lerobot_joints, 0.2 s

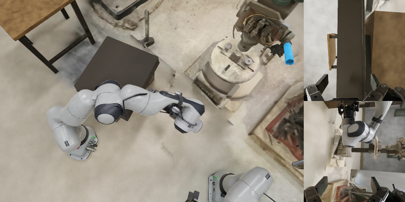R joints 56 -64 79 -137 -12 79 14, -83 -227 383, 98 -6 -19, 18 -1 98, 88. L joints -42 47 -38 -87 64 44 -65, 354 126 265, 37 92 -11, -1 -12 -99, 88. Camera -18 -6 1343, 28 9 -95, 30 -95 0
{"right_j1.pos": 56.3, "right_j2.pos": -64.5, "right_j3.pos": 78.9, "right_j4.pos": -137.3, "right_j5.pos": -12.0, "right_j6.pos": 79.4, "right_j7.pos": 13.7, "right_grip.pos": 100, "left_j1.pos": -42.3, "left_j2.pos": 46.8, "left_j3.pos": -37.9, "left_j4.pos": -87.1, "left_j5.pos": 64.4, "left_j6.pos": 44.0, "left_j7.pos": -65.0, "left_grip.pos": 100}

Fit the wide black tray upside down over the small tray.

{"right_j1.pos": 56.3, "right_j2.pos": -64.5, "right_j3.pos": 78.9, "right_j4.pos": -137.3, "right_j5.pos": -12.0, "right_j6.pos": 79.4, "right_j7.pos": 13.7, "right_grip.pos": 100, "left_j1.pos": -36.6, "left_j2.pos": 34.6, "left_j3.pos": -44.0, "left_j4.pos": -94.2, "left_j5.pos": 61.5, "left_j6.pos": 49.3, "left_j7.pos": -60.8, "left_grip.pos": 100}
